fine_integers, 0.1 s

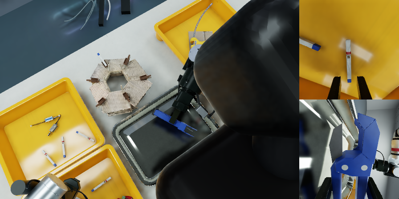R 221 -38 53, -41 84 -36, -16 32 93, 47. L 209 396 25, 1 0 -100, -50 86 0, 22. Camera 89 156 891, 28 -19 -94, -57 -82 0
22102,-3798,5337,5454,-23345,-16123,4723,20905,39560,2545,-8164,30279,-14,2179

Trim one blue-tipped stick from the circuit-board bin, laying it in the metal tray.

22103,-3806,5338,5439,-23340,-16121,4350,20791,39529,1920,-8096,30315,18,2031
